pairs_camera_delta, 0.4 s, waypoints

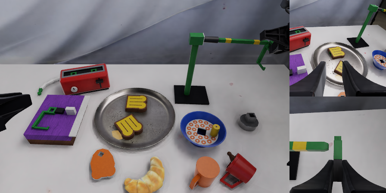R 370 -135 549, -1 15 99, 100 7 0, 9. L -236 7 366, 53 -31 79, 85 14 -51, 20. Camera 497, -1 -73 -68

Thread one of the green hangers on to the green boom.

R: position x=+3 y=-8 z=-1 rotation rx=+1.8 ry=+1.1 rz=-0.3 grip=-9 | L: position x=-1 y=+1 z=+2 rotation rx=-0.4 ry=-0.3 rz=-0.2 grip=+1
